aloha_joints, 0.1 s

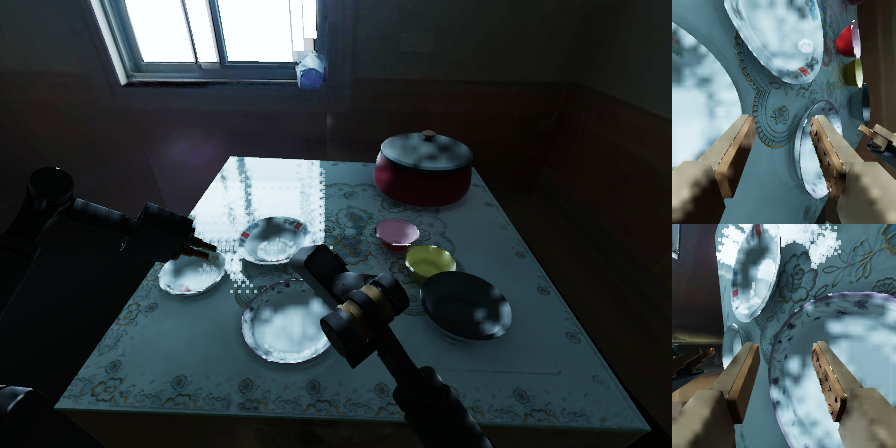R joints 158 -130 63 66 -16 -71 -104, 676 48 111, 68 42 -60, -25 -64 -73, 30. L joints -161 -85 99 -66 -57 87 -11, 760 281 107, 25 -74 -62, -19 -67 72, 30. Base. Head 0 36. Camera 227 -2 576, 80 0 -59, 0 -100 1
[-2.814, -1.477, 1.724, -1.153, -0.987, 1.515, -0.184, 0.42, 2.750, -2.268, 1.102, 1.150, -0.280, -1.234, -1.811, 0.41, 0.000, 0.000, 0.000, 0.000, 0.634]

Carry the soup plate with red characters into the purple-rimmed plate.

[-2.814, -1.477, 1.724, -1.153, -0.986, 1.515, -0.184, 0.42, 2.750, -2.268, 1.102, 1.150, -0.280, -1.234, -1.811, 0.41, 0.010, -0.001, 0.002, 0.000, 0.634]
